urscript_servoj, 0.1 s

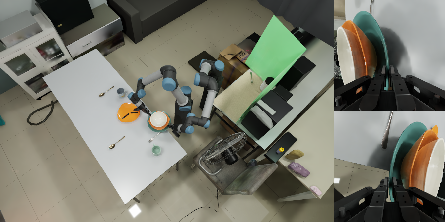R joints -238 -151 -47 -86 -318 19, -153 599 73, 72 25 -65, 61 22 76, 7. L joints -134 -67 110 -87 -67 -68, 85 672 78, -74 -19 -64, 62 16 -76, 6. Camera -797 1162 2086, 35 -29 -89, -64 -77 -1
servoj([-4.1560, -2.6437, -0.8180, -1.5056, -5.5530, 0.3279]) # right
rq_move(235) # right
servoj([-2.3358, -1.1780, 1.9122, -1.5152, -1.1621, -1.1955]) # left
rq_move(236) # left

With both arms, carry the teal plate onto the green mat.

servoj([-4.1382, -2.6003, -0.9041, -1.4438, -5.5663, 0.3020]) # right
rq_move(254) # right
servoj([-2.3163, -1.1824, 1.9204, -1.5092, -1.1700, -1.2051]) # left
rq_move(255) # left
